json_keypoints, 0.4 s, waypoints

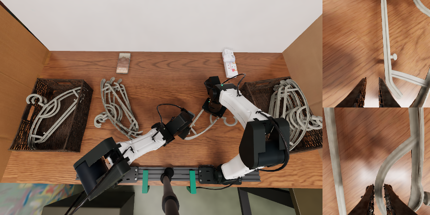R 310 -239 58, -2 -21 -98, -55 -81 18, 10. L 241 -87 64, 35 -50 -79, -63 -75 20, 17. Camera 61 31 791, 36 1 -93, 1 -100 -1
{"right": {"points": [312.2, -214.2, 175.8, 318.2, -226.9, 55.7, 301.4, -251.5, 61.3]}, "left": {"points": [198.5, -27.0, 159.1, 229.2, -101.2, 68.1, 252.2, -73.7, 60.8]}}

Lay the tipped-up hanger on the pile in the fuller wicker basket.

{"right": {"points": [315.8, -213.6, 239.0, 325.7, -229.7, 120.1, 314.9, -246.2, 123.1]}, "left": {"points": [198.5, -9.3, 223.4, 235.4, -88.4, 138.9, 259.2, -60.6, 131.5]}}
